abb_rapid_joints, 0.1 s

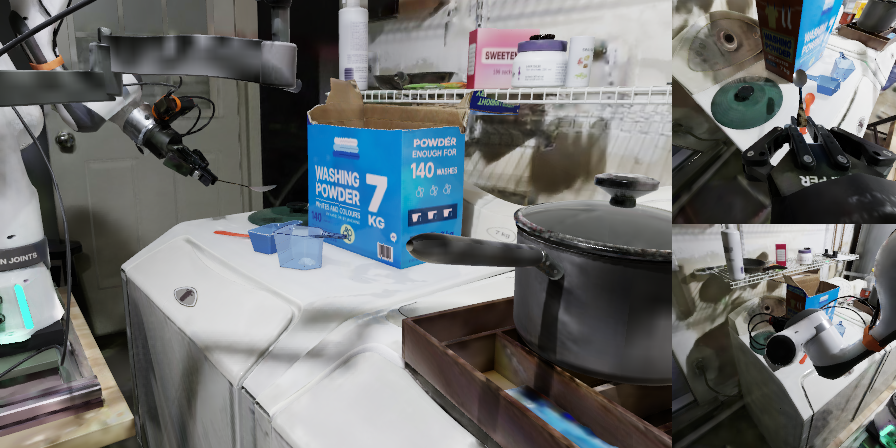R joints -22 -15 67 -149 -53 127 -49, 405 162 115, 53 -59 -60, -74 -68 2, 19. Camera -10 -1000 307, 53 81 -24, 84 -55 0
MoveAbsJ [-22.1,-14.6,67.1,-149.1,-53.1,126.8,-48.9], vmax, fine, tool0;
g_MoveTo 18.9;

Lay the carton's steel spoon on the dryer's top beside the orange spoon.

MoveAbsJ [-27.1,12.4,73.7,-142.2,-71.4,108.4,-33.1], vmax, fine, tool0;
g_MoveTo 0.0;
